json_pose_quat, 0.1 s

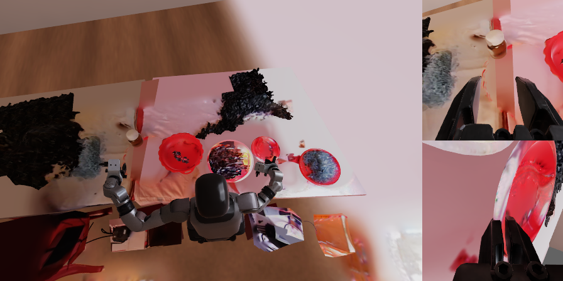R 285 -321 45, 75 1 -66, 65 -20 74, 3. L 237 429 253, 86 5 -51, -7 -97 -21, 36. Camera -194 7 1223, 47 -2 -88, -7 -100 -2
{"right": {"position": [0.285, -0.321, 0.045], "rotation": [0.257, 0.704, 0.577, 0.325], "gripper": 0.003}, "left": {"position": [0.237, 0.429, 0.253], "rotation": [0.077, -0.864, 0.081, -0.490], "gripper": 0.036}}

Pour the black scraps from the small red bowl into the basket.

{"right": {"position": [0.263, -0.346, 0.039], "rotation": [0.283, 0.710, 0.584, 0.275], "gripper": 0.000}, "left": {"rotation": [0.077, -0.865, 0.081, -0.490]}}
